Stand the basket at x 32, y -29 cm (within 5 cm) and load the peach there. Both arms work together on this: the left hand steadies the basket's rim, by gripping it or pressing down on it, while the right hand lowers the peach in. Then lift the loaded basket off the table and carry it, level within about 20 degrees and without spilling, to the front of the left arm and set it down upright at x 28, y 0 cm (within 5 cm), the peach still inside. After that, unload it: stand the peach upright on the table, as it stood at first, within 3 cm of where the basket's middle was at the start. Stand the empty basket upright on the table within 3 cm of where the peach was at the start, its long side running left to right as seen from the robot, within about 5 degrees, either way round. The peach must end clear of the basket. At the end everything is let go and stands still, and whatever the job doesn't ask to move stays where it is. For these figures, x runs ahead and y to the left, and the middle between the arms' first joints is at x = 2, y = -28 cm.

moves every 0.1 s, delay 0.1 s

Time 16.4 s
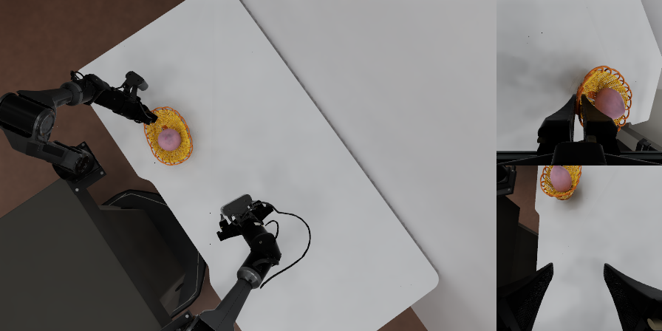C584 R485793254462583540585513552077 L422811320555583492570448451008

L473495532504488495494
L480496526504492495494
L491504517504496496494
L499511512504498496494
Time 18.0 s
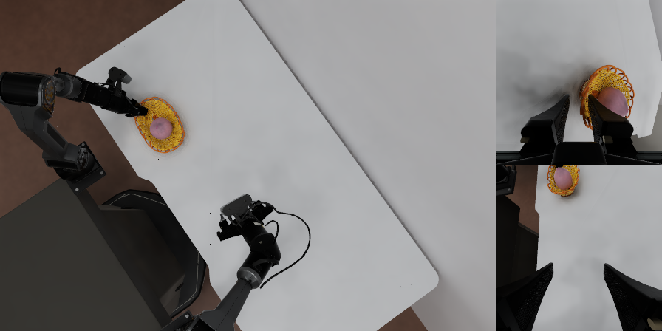C584 R485793254462583540585513552077 L412821328558582499575447460032

L503493508503499498500
L495486505
L488479503
L483470499502502504500
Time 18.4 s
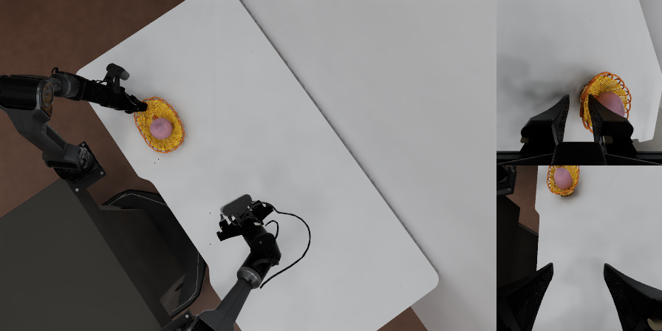C584 R485793254462583540585513552077 L412817331559580504575447460032

L482465494503503510500
L486473493502503510500
L498483487503502513512
L511489482505503516512
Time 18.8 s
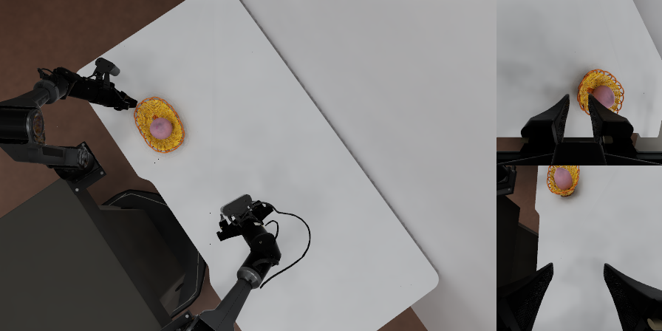C584 R485793254462583540585513552077 L407807331553584506577455456035

L520494479507502518517
L522500478508501518512
L520503481508500516514
L518503484508499515509
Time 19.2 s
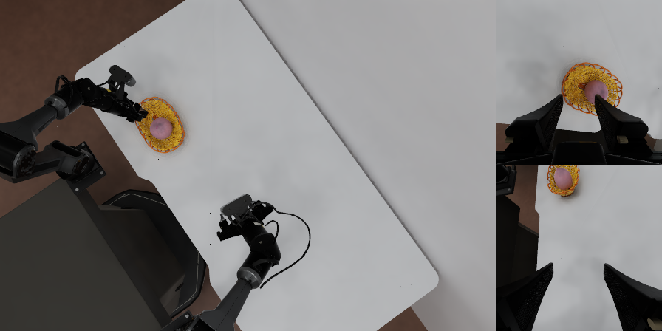C584 R485793254462583540585513552077 L414804323538592509581472449056

L518501488508499513513
L518499492508499510509
L516498496507500507500
L514499497506500506508
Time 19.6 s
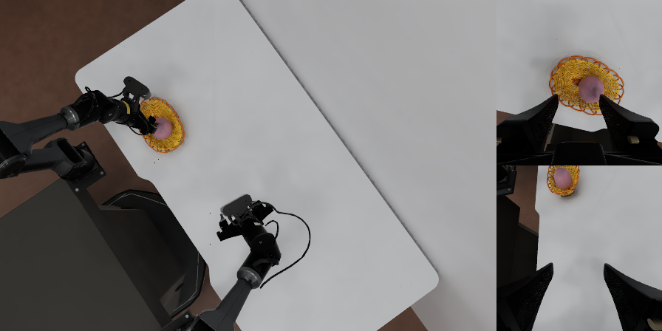C584 R485793254462583540585513552077 L419805318523596515584488447071

L512501497505501505508
L510502496504501505500
L508502496503501505500
L508502497503501504500
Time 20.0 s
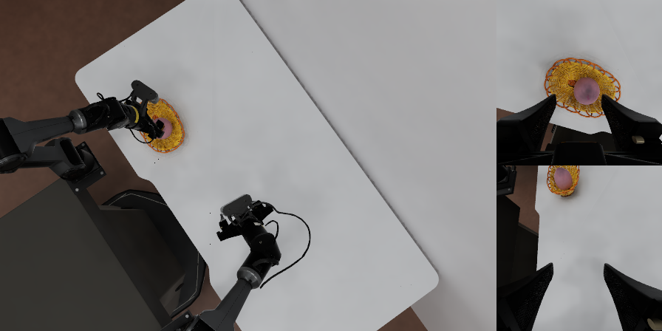C584 R485793254462583540585513552077 L422804316517597519585495447078

L508502497503501504500
L508502496503501504500
L507501497502501503500
L504501499
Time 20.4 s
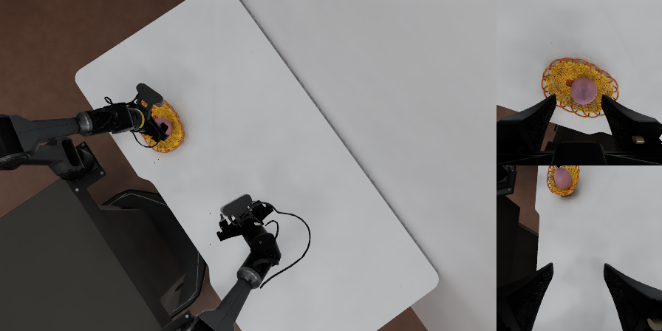C584 R485793254462583540585513552077 L424804315513597521585500447078

L503502500
L502502501
L503502501
L503502501
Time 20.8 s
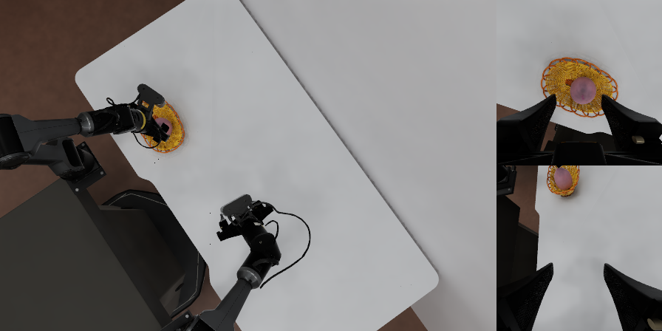C584 R485793254462583540585513552077 L424804315512597522585501447078

L503502501
L502501500
hold
L502500500
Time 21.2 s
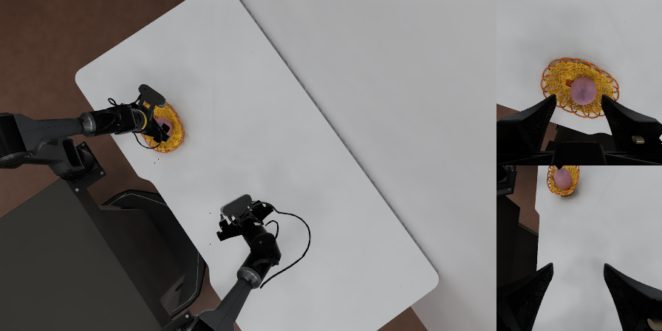C584 R485793254462583540585513552077 L425805315511597522584502446078

hold
hold
hold
hold
